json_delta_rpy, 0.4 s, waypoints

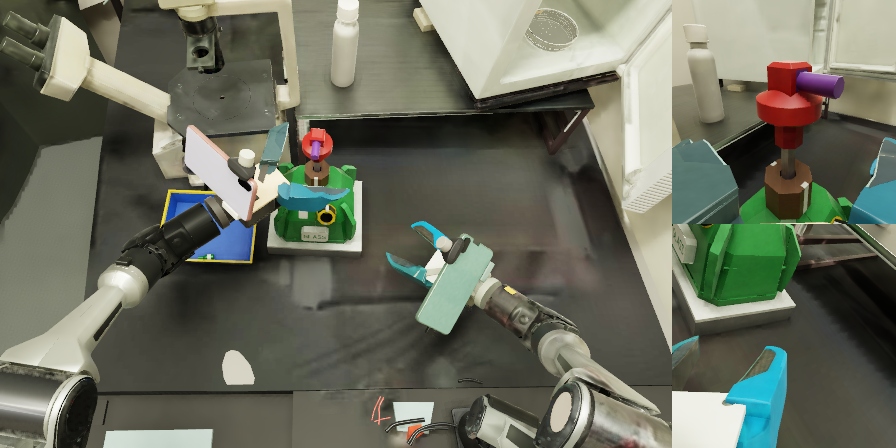R 330 -204 76, 78 47 -41, 62 -66 43, 56. L 436 -43 232, 53 -85 -1, -85 -53 0, 62. Camera -2 10 846, 45 -10 -89, -12 -99 5

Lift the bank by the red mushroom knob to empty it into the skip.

{"right": {"position": {"x": 0.1, "y": 0.1, "z": 0.2}, "rotation": {"roll": 0.0, "pitch": -0.1, "yaw": 0.1}}, "left": {"position": {"x": -25.3, "y": 35.9, "z": 6.9}, "rotation": {"roll": -0.4, "pitch": -0.2, "yaw": -0.2}}}
